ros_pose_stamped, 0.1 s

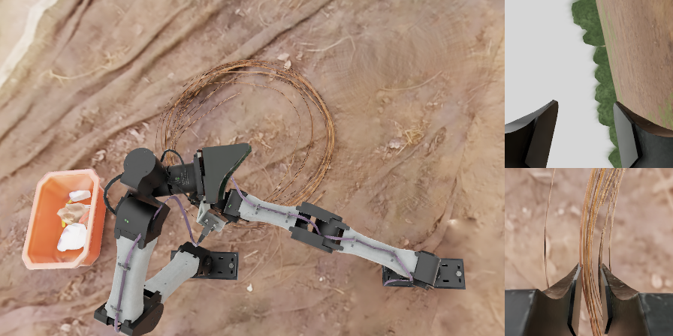R 188 335 284, 19 70 -69, 85 -47 -24, 18. L 197 95 834, 14 -99 -6, 26 10 -96, 61. Camera -33 -64 1575, 25 18 -95, 4 -98 -18
right_pose: {position: {x: 0.1885, y: 0.3350, z: 0.2835}, orientation: {x: -0.812, y: -0.428, z: -0.271, w: 0.290}}
right_gripper: {position: 0.0183}
left_pose: {position: {x: 0.1966, y: 0.0949, z: 0.8344}, orientation: {x: 0.047, y: 0.727, z: -0.671, w: 0.140}}
left_gripper: {position: 0.0606}

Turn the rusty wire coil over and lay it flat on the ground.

right_pose: {position: {x: 0.1911, y: 0.3168, z: 0.2395}, orientation: {x: -0.824, y: -0.447, z: -0.258, w: 0.235}}
right_gripper: {position: 0.0000}
left_pose: {position: {x: 0.1967, y: 0.0946, z: 0.8343}, orientation: {x: 0.047, y: 0.727, z: -0.671, w: 0.140}}
left_gripper: {position: 0.0613}
